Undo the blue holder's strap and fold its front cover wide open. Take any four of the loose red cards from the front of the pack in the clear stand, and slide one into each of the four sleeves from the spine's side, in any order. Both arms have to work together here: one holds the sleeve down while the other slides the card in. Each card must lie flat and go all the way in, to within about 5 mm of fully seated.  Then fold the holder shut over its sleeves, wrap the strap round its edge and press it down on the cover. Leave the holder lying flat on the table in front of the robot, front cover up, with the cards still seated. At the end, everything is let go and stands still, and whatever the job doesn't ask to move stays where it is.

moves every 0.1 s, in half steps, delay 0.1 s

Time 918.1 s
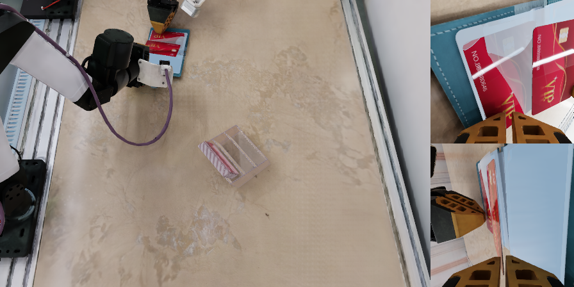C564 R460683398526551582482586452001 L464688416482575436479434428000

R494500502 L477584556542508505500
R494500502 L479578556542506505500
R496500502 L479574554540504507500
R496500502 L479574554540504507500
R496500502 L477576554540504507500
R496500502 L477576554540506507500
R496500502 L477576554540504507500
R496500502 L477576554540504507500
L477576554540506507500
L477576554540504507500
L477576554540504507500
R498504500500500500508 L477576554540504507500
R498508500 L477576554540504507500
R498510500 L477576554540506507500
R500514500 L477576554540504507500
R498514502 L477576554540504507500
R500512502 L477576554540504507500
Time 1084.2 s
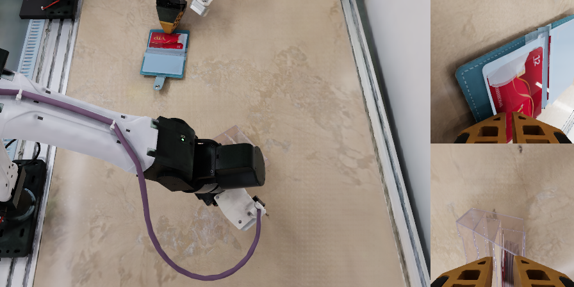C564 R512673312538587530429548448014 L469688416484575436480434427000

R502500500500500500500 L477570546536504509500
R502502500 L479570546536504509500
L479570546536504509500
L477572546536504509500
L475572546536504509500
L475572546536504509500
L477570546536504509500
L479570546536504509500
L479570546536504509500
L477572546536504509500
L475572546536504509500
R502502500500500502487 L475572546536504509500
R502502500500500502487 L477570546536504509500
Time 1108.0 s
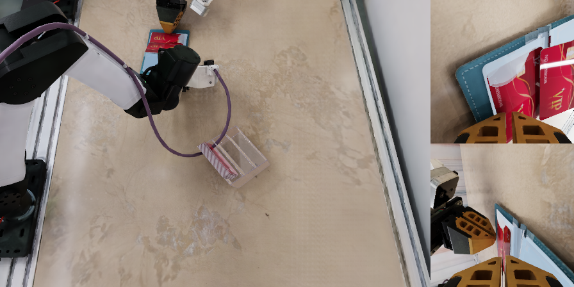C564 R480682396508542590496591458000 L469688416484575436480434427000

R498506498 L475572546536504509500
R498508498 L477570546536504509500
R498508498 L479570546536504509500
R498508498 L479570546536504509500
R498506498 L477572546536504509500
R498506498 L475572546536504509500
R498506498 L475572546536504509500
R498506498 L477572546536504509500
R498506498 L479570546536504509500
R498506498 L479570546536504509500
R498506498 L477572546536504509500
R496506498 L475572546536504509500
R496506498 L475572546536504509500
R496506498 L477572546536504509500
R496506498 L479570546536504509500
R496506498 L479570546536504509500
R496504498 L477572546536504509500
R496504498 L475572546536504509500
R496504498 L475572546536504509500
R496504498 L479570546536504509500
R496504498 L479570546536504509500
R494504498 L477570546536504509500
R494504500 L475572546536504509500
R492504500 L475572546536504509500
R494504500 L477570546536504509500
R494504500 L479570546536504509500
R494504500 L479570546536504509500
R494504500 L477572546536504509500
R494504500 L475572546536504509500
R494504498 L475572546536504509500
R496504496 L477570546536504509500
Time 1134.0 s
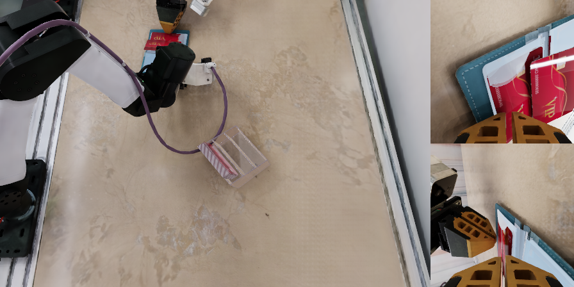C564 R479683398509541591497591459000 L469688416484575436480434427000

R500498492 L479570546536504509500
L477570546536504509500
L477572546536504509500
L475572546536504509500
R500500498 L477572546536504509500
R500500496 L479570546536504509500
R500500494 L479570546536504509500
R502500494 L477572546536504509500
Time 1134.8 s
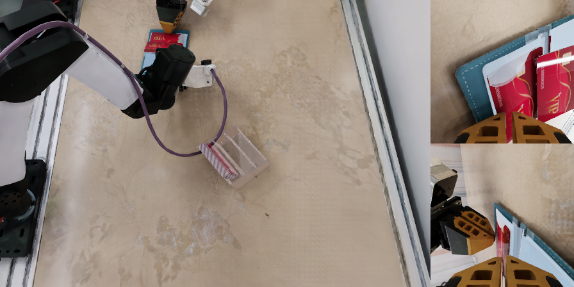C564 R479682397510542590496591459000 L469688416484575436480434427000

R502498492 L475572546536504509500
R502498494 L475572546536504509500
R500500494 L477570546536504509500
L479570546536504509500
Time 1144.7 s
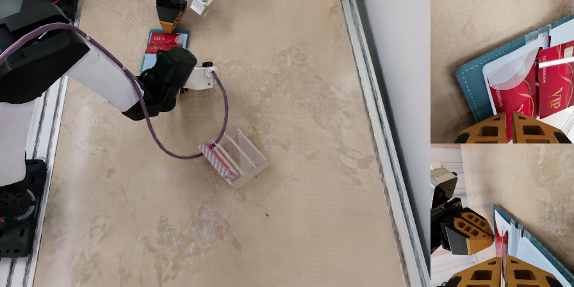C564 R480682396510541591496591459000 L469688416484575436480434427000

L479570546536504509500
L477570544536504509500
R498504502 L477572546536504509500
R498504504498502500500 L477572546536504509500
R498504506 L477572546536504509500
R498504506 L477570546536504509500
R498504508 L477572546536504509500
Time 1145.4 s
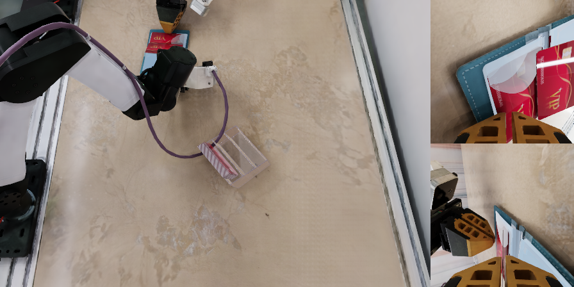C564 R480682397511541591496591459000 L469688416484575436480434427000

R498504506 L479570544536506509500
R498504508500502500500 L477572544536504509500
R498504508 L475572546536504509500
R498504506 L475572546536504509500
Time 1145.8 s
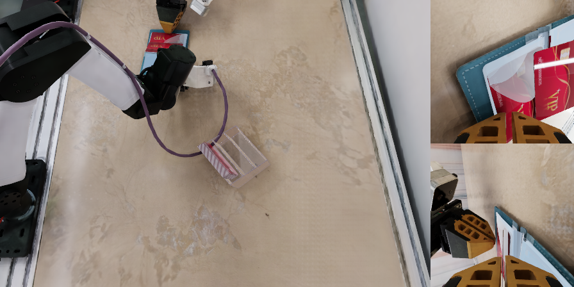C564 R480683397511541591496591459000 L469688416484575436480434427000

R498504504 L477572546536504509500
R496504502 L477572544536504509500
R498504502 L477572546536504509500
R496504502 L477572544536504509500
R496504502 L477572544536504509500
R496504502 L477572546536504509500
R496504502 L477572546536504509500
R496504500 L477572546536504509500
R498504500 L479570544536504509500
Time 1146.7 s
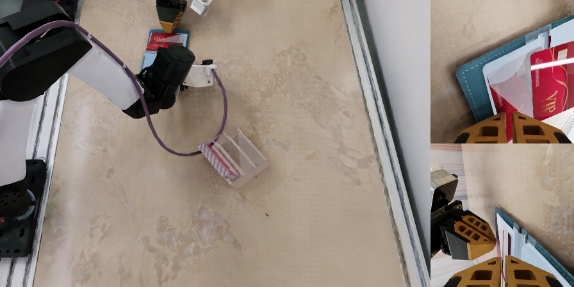C564 R480683398512541591496591460000 L469688416484575436480434427000

R496504500 L477572544536504509500
R496504500 L477572546536504509500
R496502500 L477572546536504509500
R498504502 L477570544536504509500
R498504504498502500500 L477572546536504509500
R498504506 L477572546536504509500
R498504506 L477572546536504509500
R498504506 L477572544536504509500
R498504508 L479572544536504509500
R498504508 L479572544536504509500
R498504510 L477572546536504509500
R498504508 L475572546536504509500
R498502508 L477572546536504509500
R498504508 L477572544536504509500
R498502508 L479572544536504509500
R498502508 L477572544536504509500
R498502508 L477572546536504509500
R498502508 L477572546536504509500
R496504508 L477572544536504509500
R498502506 L477572544536504509500
R498500502 L477572546536504509500
R498500500500498498500 L479572546536504509500
R498498496 L477572544536504509500
R498498496 L477572544536504509500
R498498496 L477572546536504509500
R498500498 L477572546536504509500
R498498498 L477572544534504509500
R498500496 L477572544536504509500
R498500496 L477570544536504509500
R496498498 L477572544536504509500
R496500498 L477572544536504509500
R498498496 L477572544536504509500
R498498496 L479572546536504509500
R496500498 L477572544536504509500
R498500498 L477572544536504509500
R498500496 L477572546536504509500
R498498498 L477572544536504509500
R498498498 L477572544536504509500
R498500496 L477572546536504509500
R498498498 L479570544534504509500
R498498498 L477570544534504509500
R498500496 L477572544536504509500
R498500496 L477572546536504509500
R498498498 L477572544536504509500
R498498498 L477572544536504509500
R498500496 L477572544534506509500
R498498498 L479572544536504509500
R498500496 L477572544536504509500
R498500496 L475572546536504509500
R498500498 L477572546536504509500
R498498498 L479572544536504509500
R498498496 L477572544536506509500
R498500496 L477572546536504509500
R498500496 L475572546536504509500
R498498498 L475572546536504509500
R496500498 L477572546536504509500
R498500498 L477572544536504509500
R498498496 L477572544536504509500
R498500496 L479572544536504509500
R498498498 L479572546536504509500
R498500496 L477572546536504509500
R498500496 L475572546536504509500
R498498496500498498514 L477572544536504509500
R498500496500498498506 L477572544536504509500
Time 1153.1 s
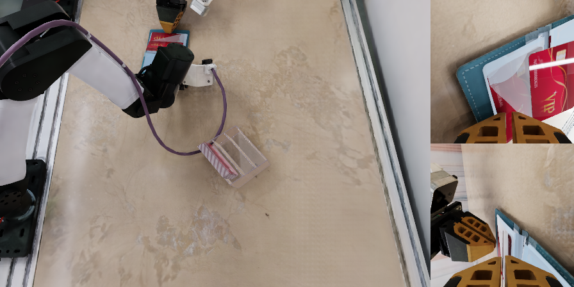C564 R481683398513541590496591459002 L469688416484575436480434427000

R498498498 L477570546534504509500
R500496496 L477572544536504509500
R500494496 L477572544536504509500
R500494496 L477572544536504509500
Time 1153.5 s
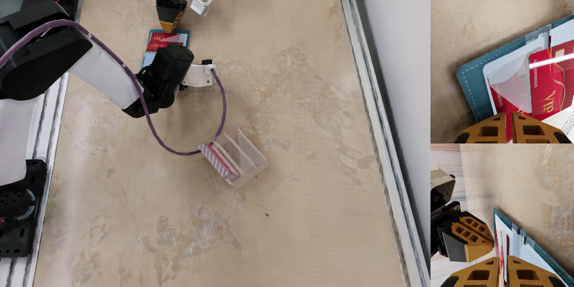C564 R480683398513541590496591459003 L469688416484575436480434427000

R500494496 L479572546536504509500
R500494496502498498506 L477572544534504509500
R500494496502498498506 L477572544536504509500
R500494496502500498505 L477572544536504509500
R500496496 L477572544536504509500
R500496496 L477572546536504509500
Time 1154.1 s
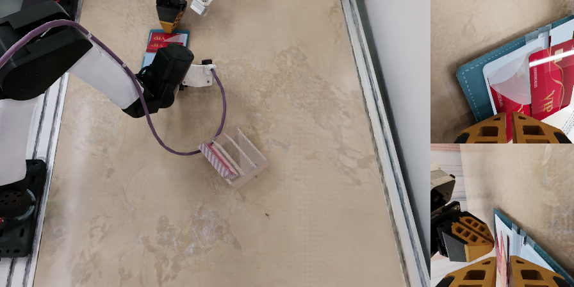C564 R480683398513541590496591459008 L469688416484576436480434427000

R500496496 L477572544534504509500
R500496496502500498507 L477572544534504509500
R500496496502498498507 L477572544536506509500
R500496496 L479570544536506509500
R500498494 L477572544536504509500
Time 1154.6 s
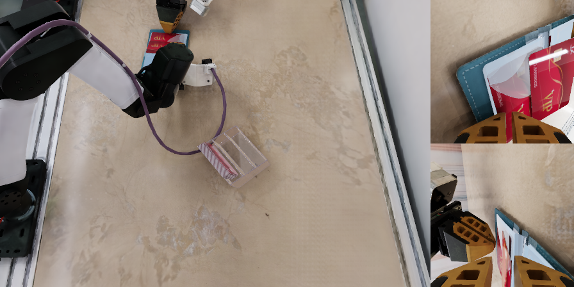C564 R480683399513541590496591459014 L469688416484576436480434427000

R500498494 L473572546536504509500
R500498494 L475572546536504509500
R500498494500500498508 L477572544536504509500
R500498494500500500508 L477572544536504509500
R500502494 L477572544534504509500
R498504492 L479570544534504509500
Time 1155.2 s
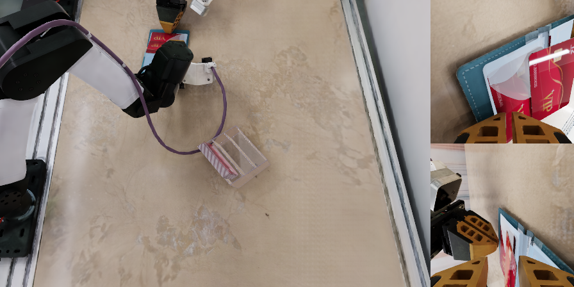C564 R480682399512539591497592461021 L469688416484576436480434427000

R500506492 L477570544536504509500
R500506492 L477572544536504509500
R500506492496502502508 L477572546536504509500
R500506492496502502508 L479570544534504509500
R498508490496502502505 L477572544536504509500
R500512490494502504500 L477572544536504509500
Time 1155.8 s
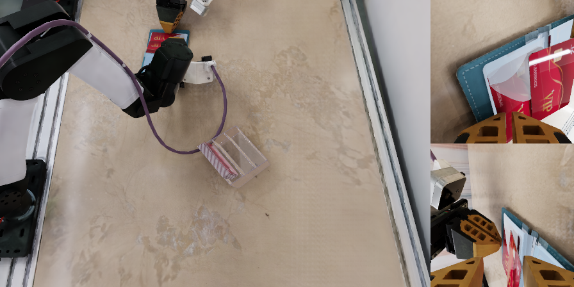C564 R480681399512538592499592462028 L469688416484576436480434427000

R500512490494502504500 L477572546536504509500
R498512490494502504500 L477572546536504509500
R500512490494502504507 L477572544536504509500
R500512488494502504507 L477572544534504509500
R500514488494504504500 L477570546534504509500
R500518488492504506500 L477572544536504509500
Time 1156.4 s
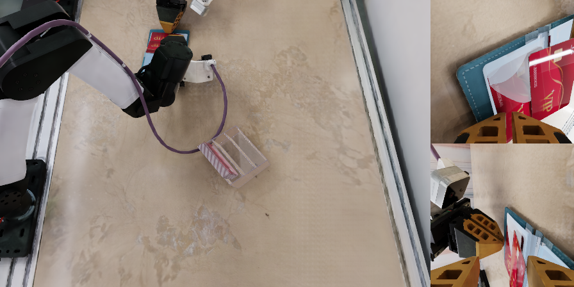C564 R480680400511537592500593463034 L469688416484576436480434427000

R500518488492504506500 L477572544536504509500
R500518488492504506500 L477572544534504509500
R500518486492504506500 L477570544534504509500
R500518488492504506500 L477570544536504509500
R500518488492504506500 L477570544536504509500
R500518488492504506500 L477570546536504509500
R500518488492504506500 L477572546536504509500
R500518486492504506500 L477572544536504509500
R500518488492504506500 L477570544534504509500
R500518488492504506500 L479572546536504509500
R498512492488502508500 L477570544536504509500
R498506498486498510500 L477572544536504509500
R498502500482496514500 L477572546536504509500
R498500502480496514500 L477572546534504509500
R500502500478498510500 L477570544534504509500
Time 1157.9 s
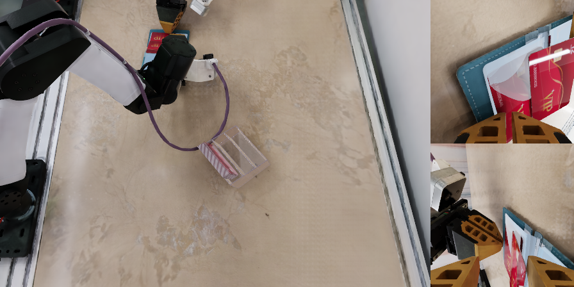C564 R481681400509540591496591460035 L469688416485576436480434427000

R502502496476502506500 L477572544536504509500
R502504496474502502500 L479570546536504509500
R502504494474502502500 L477570544534504509500
R502504492474502500500 L477572546534504509500
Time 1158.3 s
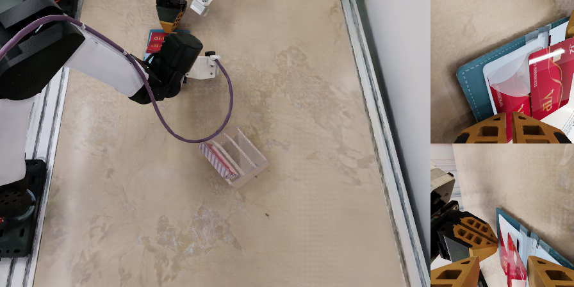C564 R481682401507548587494588452035 L469688416485576436480434427000

R502504490474504500500 L477572544536504509500
R502506488476504500500 L477570544534504509500
R502508486476504502500 L477570544534504509500
R502504486482504502500 L477572544534504509500
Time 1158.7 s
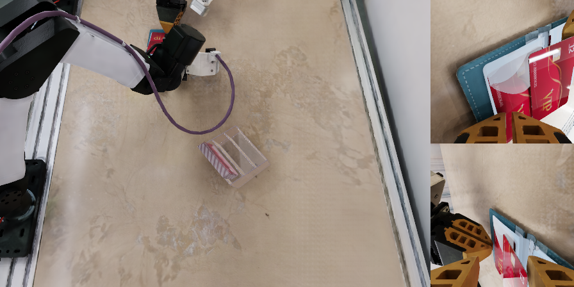C564 R481683402506555583494584446035 L469688416485576436480434427000

R502504484484504500500 L477570544534504509500
R502504484488504502500 L477570544534504509500
R500506484490504502500 L477570544534504509500
R500506484490504502500 L477570544534504509500
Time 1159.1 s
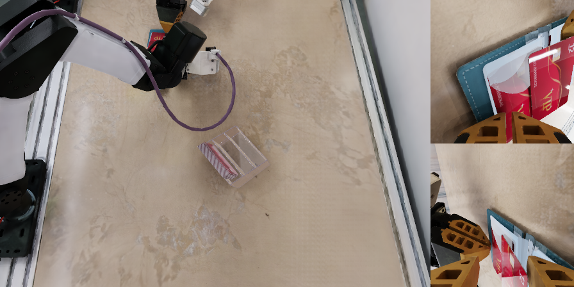C564 R481683402506557582494582444035 L469688416485576436480434427000

R500506484490504502500 L477570544534504509500
R500506484490504502500 L477570544534504509500
R500506484490504502500 L479570544536504509500
R500506484490504502500 L477570544534504509500
R500506484490504504500 L477572544534504509500
R500504486492504502500 L477572546536504509500
R500504488494504502500 L477570544534504509500
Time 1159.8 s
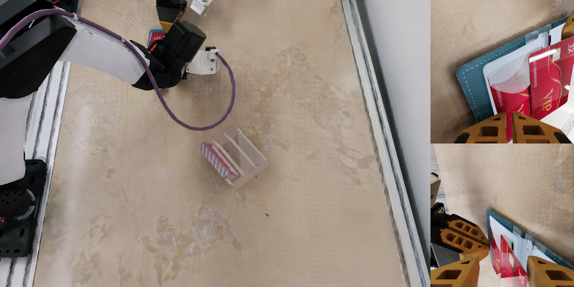C564 R481683402506558581494582443035 L469688416485576436480434427000

R500504490494502502500 L477570544534504509500
R500504490 L477572544534504509500
R500502490 L477570544534504509500
R504500484492504502500 L477570544534504509500
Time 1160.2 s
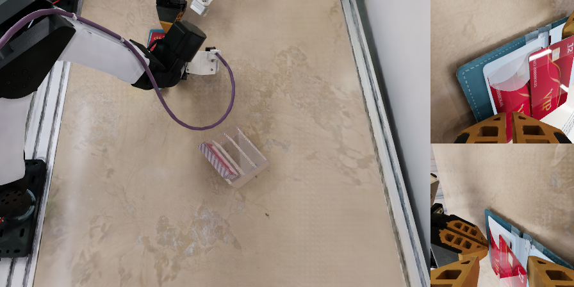C564 R481683401506558581494581442035 L469688416485576436480434427000

R506496478490504500500 L477570544534504509500
R504496476488504500500 L477570544534504509500
R502496478488502502500 L477570544534504509500
R500496478488502502500 L477570544534504509500
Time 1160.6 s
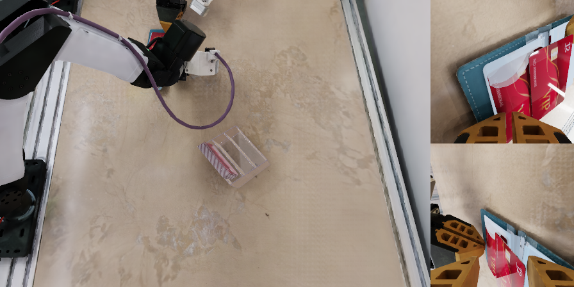C564 R481683400507562578494579439035 L469688416485576436480435427000

R500494480490502502500 L477570544534504509500
R492494482478500504500 L477570544534504509500
R486492488468500505500 L477570544534504509500
R478496492456500507500 L479570544534504509500
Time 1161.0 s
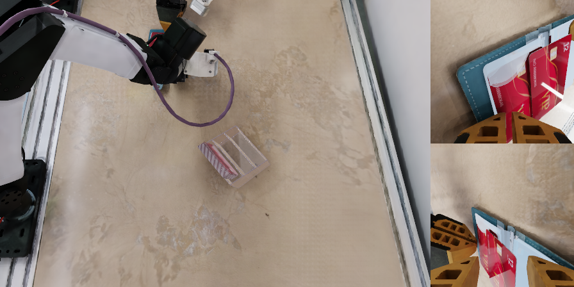C564 R480684397507568573493573432035 L469688416485576436480435427000

R472498495450498507500 L477570544534504509500
R464498501450500507500 L477570544534504509500
R466504499450502507500 L477572544534504509500
R472518491460504509500 L477570544534504509500
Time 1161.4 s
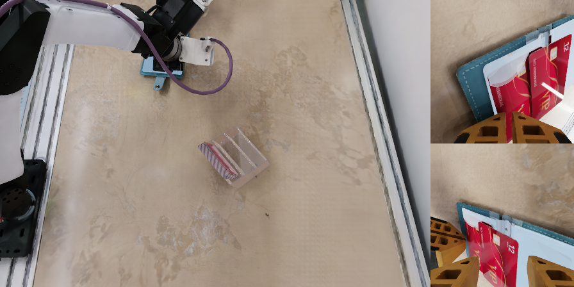C564 R477682398506583555493555417035 L469688416485576436480435427000

R474528488466506511500 L477570544534504509500
R478532488470506511500 L477570544534504509500
R480526496474506510500 L477570544534504509500
R482520508478506508500 L477570544534504509500
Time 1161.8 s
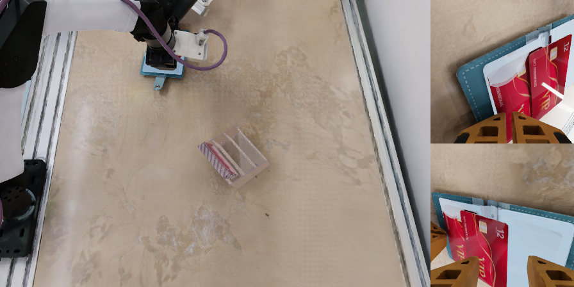C564 R473684396504592539493539408035 L469688416485576436480435427000

R482516508480506508500 L477570544534504509500
R488514506486508508500 L479570544534504509500
R492514502492508508500 L477570544534504509500
R496510504498508506500 L477570544534504509500
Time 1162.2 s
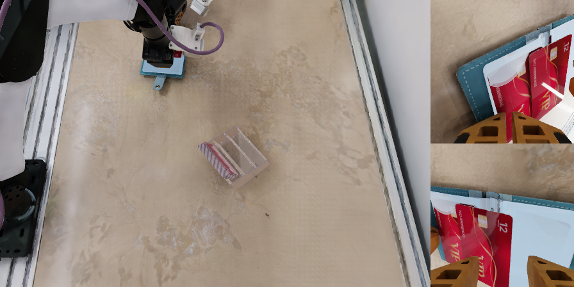C564 R471685397504595531494531405035 L469688416485576436480435427000

R500506510502506506500 L477572544534504509500
R500506512504506504500 L479570544534504509500
R500506512504506504500 L477570544534504509500
R500506512504506506500 L477572544534504509500
R500506512504506506500 L477572544534504509500
R500506512504506504500 L477570544534504509500
R500506512504506504500 L477570544534504509500
R500506512504506504500 L477570544534504509500
R500506512504506506500 L479570544534504509500
R500506512504506506500 L477570544534504509500
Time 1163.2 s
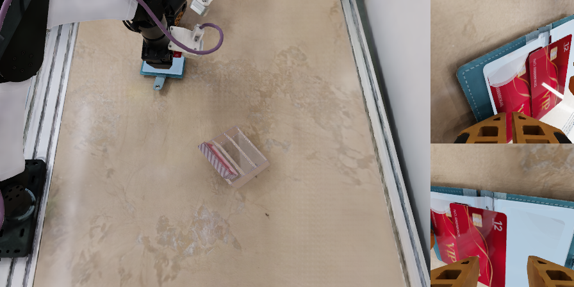C564 R471685397504595530493530405035 L469688416485576436480435427000

R500506510504504504500 L477570544534504509500
R500506512504504504500 L477572544534504509500
R500506512504504504500 L477570544534504509500
R498506510502504506500 L477570544534504509500
R498506510502504506500 L477570544534504509500
R498506510502504504500 L477570544534504509500
R500506512504502504500 L477570544534504509500
R500506512504502504500 L479570544534504509500
R500506512504502504500 L477570544534504509500
R500506512504502504500 L477570544534504509500
R500506510504502504500 L477572544534504509500
R498504510504502504500 L477570544534504509500
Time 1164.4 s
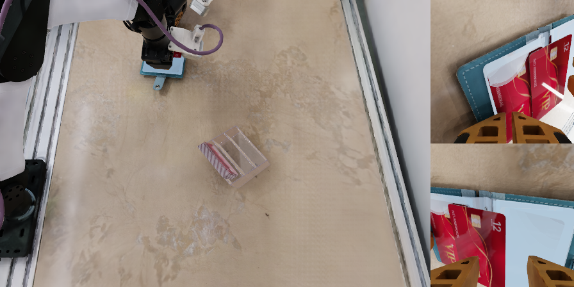C564 R471685397503596529492529405035 L469688416485576436480435427000

R498502510504502504500 L477570544534504509500
R498502510504502504500 L477570544534504509500
R498500510 L477570544534504509500
R498502510 L477570544534504509500
R498502510 L477570544534504509500
R498502510 L477570544534504509500
R498502510 L477570544534504509500
R498502510504502504500 L477570544534504509500
R498500510 L477570544534504509500
R500498510 L479570544534504509500
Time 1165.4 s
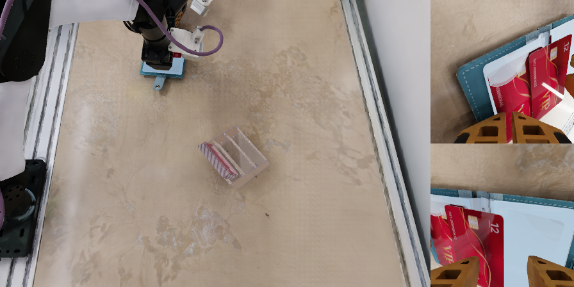C564 R471686397503596529491529405035 L469688416485576436480435427000

R500496508 L477570544534504509500
R500496508 L477570544534504509500
R498498506 L477572544534504509500
R498498506 L477570544534504509500
R498498506 L477570544534504509500
R498498506 L477570544534504509500
R498498506 L479570544534504509500
R500498506 L477570544534504509500
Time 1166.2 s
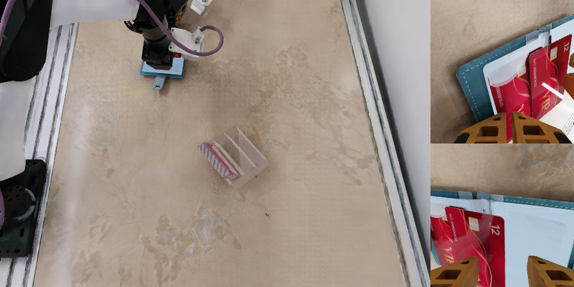C564 R471686397503596529490529405035 L469688416485576436480435427000

R500498506 L477572544534504509500
R502498504 L477572546534504509500
R502498504 L477570544534504509500
R502498504 L477570544534504509500
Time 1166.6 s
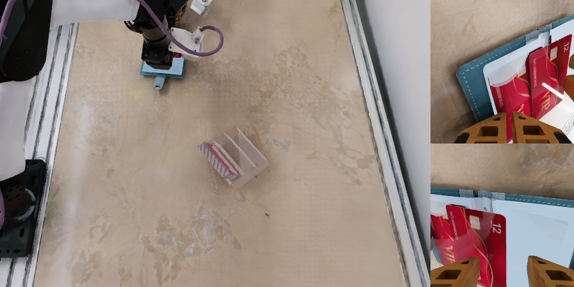C564 R471686397502595530490530405035 L469688416485576436480435427000

R502498504 L477570544534504509500
R502498504 L477570544534504509500
R502498504 L477570544534504509500
L477570544534504509500
L479570544534504509500
L477570544534504509500
L477572544534504509500
L477572544534504509500
L477570544534504509500
L477570544534504509500
L477570544534504509500
L477570544534504509500
R500502508498502500500 L479570544534504509500
R500506514 L477570544534504509500
R496508514 L477570544534504509500
R490510508494502502500 L477572546534504509500
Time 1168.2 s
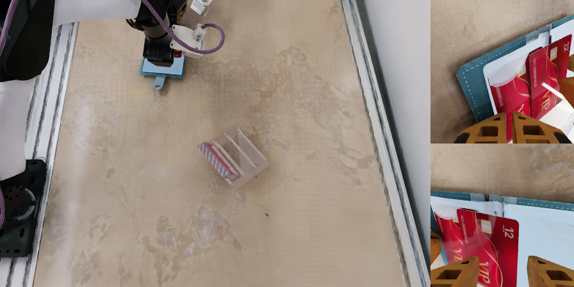C564 R472686400503595531490531405035 L469688416485576436480435427000

R494506506494502500500 L477570544534504509500
R498504508 L477570544534504509500
R498504506 L477570544534504509500
R498502512 L477570544534504509500
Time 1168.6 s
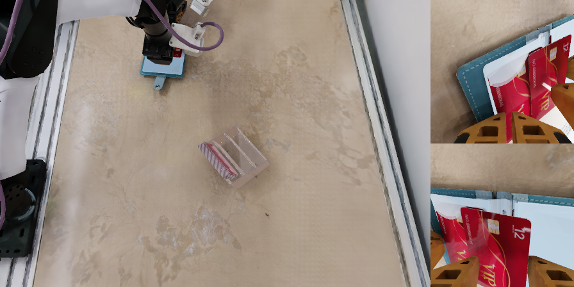C564 R471687401502595530489530405035 L469688416485576436480435427000

R498502516 L477570544534504509500
R498502516 L477570544534504509500
R498500508 L477570544534504509500
R498500504 L477570544534504509500
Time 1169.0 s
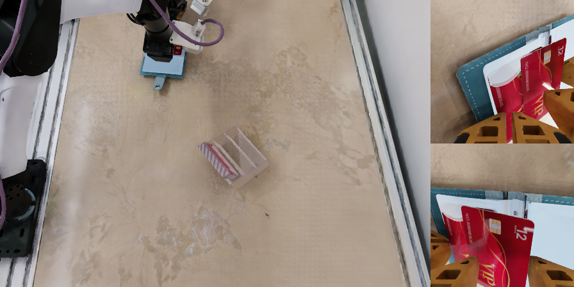C564 R471687404501595530489530405035 L469688416485576436480435427000

R498498502498498498500 L477570544534504509500
R500494504500498498500 L477570544534504509500
R500494504 L477570544534504509500
R500494504 L477570544534504509500
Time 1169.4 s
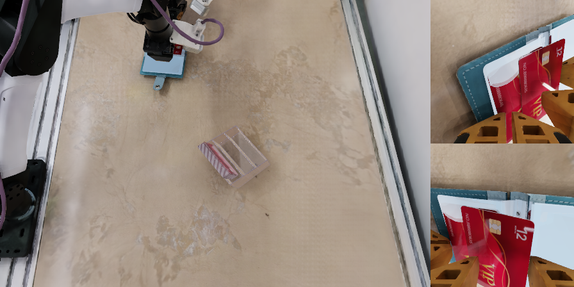C564 R471687404501596530489530405035 L469688416485576436480435427000

R498496504 L477570544534504509500
R500494504 L477570544534504509500
R500494502 L477570544534504509500
R500496502 L477570544534504509500
R500496504 L477570544534504509500
R500496504 L477570544534504509500
R500494504 L477570544534504509500
R500496502 L477570544534504509500
R500496502 L477570544534504509500
R500496502 L477570544534504509500
R500494502 L477570544534504509500
R500494502 L477570544534504509500
R500496502 L477570544534504509500
R500496502 L477570544534504509500
R500496502 L477570544534504509500
R500496502 L477570544534504509500
R500496502 L477570544534504509500
R500496502 L477570544534504509500
R500496502 L477570544534504509500
R500496502 L477570544534504509500
R500496502 L477570544534504509500
R500496502 L479570544534504509500
R500496502 L477570544534504509500
R500496506 L477572544534504509500
R500498508498500500500 L477572544534504509500
R500498512 L477570544534504509500
R502500516 L477570544534504509500
R502506510 L477570544534504509500
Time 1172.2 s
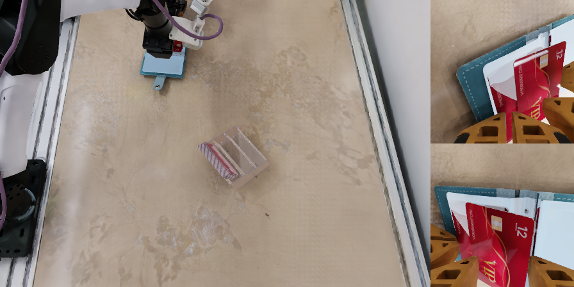C564 R471686406503596529490529405036 L469688416485576436480435427000

R500510502 L477572544534504509500
R502506500500502502500 L477572544534504509500
R502504502502502502500 L477572544534504509500
L477572544534504509500
R502504500 L477572544534504509500
R502504500 L477572544534504509500
R502504500 L477572544534504509500
R502504500 L477570544534504509500
R502504500 L477572544534504509500
R502504500 L477572544534504509500
R502504500 L477570544534504509500
R502504500 L477572544534504509500
R502504500 L477572544534504509500
R502504500 L477572544534504509500
R502504500 L477572544534504509500
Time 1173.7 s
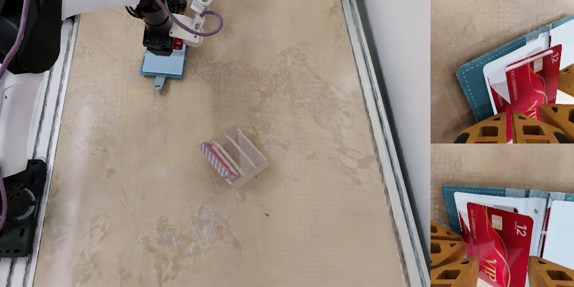C564 R471686407503596529490529405036 L469688416485576436480435427000

R502504500 L477572544534504509500
R502504500 L477572544534504509500
R502504500 L477572544534504509500
L477572544534504509500
L477572544534506509500
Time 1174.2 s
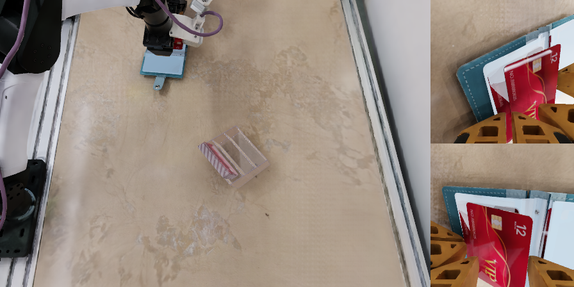C564 R471686407503595530490530405036 L469688416485576436480435427000

L477572544534504509500
L477572544534504509500
L477572544534504509500
R498502496 L477572544534504509500
R498502498 L477572544534504509500
R498502498 L477572544534504509500
L477572544534504509500
L477572544534504509500
R498502498 L481558538530504507500
R498502498 L485544530524504506500
R498502498 L488538526520504504500
R496502498 L488532522516502504500
L490524516512502502500
R498502498 L494514510508502502500
R498502496 L494508510504502502500
L496502508502502502500
L496494508500502502500
L496488506498502502500
L496482504496504502500
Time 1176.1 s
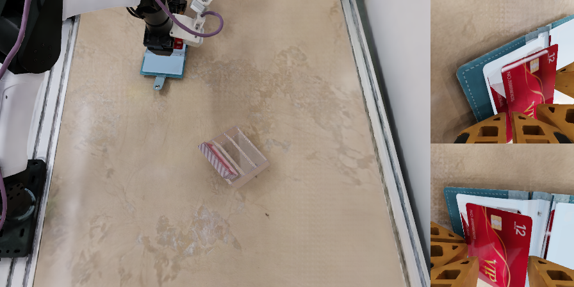C564 R471686408503595530490530405036 L469688416485576436480435427000

L498476504494504502500
R498502496 L498476504494502504500
R498502496 L498478502494500504500
R498502494 L502482502496500502500
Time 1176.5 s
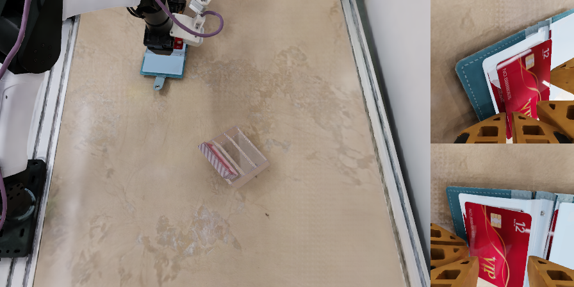C564 R471686408503595531490531406036 L468688417483576437478435428000

R498502492 L504488502496498502500
R498502492 L504488500
R498502492 L504488500
R498502492 L504488500
R498502492 L504486500
R498502492 L504488500
R498502492 L504488500
R498502494 L504486500
R496502494 L504486500
R498502494 L504486500
R498502492 L504488500
R498502492 L504488500
R498502494 L504488500
R498502494 L504488500
R498502494 L504488500
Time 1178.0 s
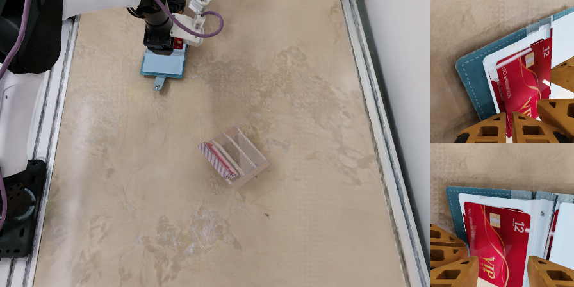C564 R471686408503595531490531406036 L468688417483576437478435427000

R498502494 L504488498
R498502494 L504488496
R498502494 L504490494
R500502494 L504492494
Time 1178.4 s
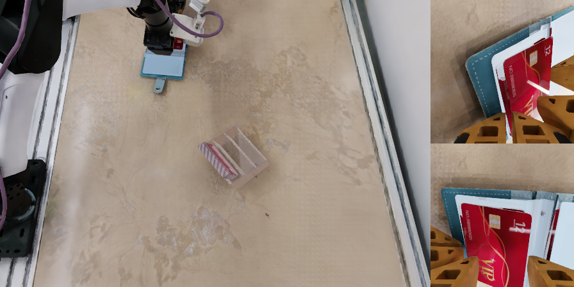C564 R471686408503595531490531406036 L468688418483576437480435427000

R500502494 L504492494
R500502494 L504492494
R498502494 L504492494
R498502494 L504492494
R498502494 L502494494
R498500494 L500496496
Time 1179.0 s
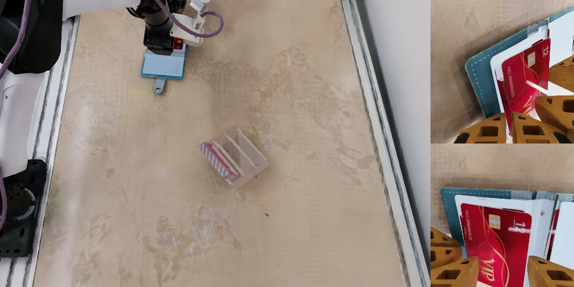C564 R471686408503595531490531406036 L469687418483576437479434427000

R498502494 L500498496
R498500494
R498500494
R498500496 L500504508500500502500
R498500496 L502510520
